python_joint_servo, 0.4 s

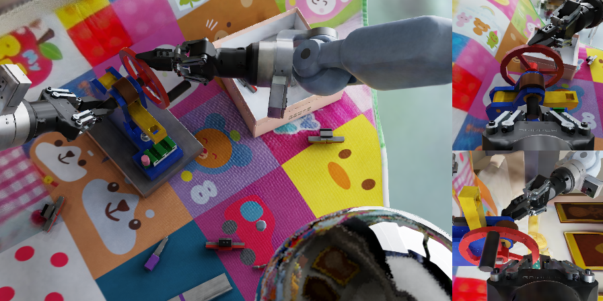R joints -150 -47 80 88 -12 13 43, 574 7 235, 45 89 -1, 1 0 100, 13. L joints -52 -43 106 -91 -80 8 32, 544 91 180, 22 -68 -70, -95 -32 1, 20. Camera 33 93 1113, 35 -15 -92, -40 -92 0
right.servo_j([-2.626, -0.820, 1.397, 1.540, -0.203, 0.232, 0.753])
right.gripper.move(0.013)
left.servo_j([-0.912, -0.746, 1.846, -1.595, -1.403, 0.144, 0.553])
left.gripper.move(0.020)

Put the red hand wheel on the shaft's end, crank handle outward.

right.servo_j([-2.629, -0.833, 1.402, 1.555, -0.195, 0.207, 0.745])
right.gripper.move(0.000)
left.servo_j([-0.910, -0.750, 1.843, -1.595, -1.401, 0.138, 0.548])
left.gripper.move(0.000)
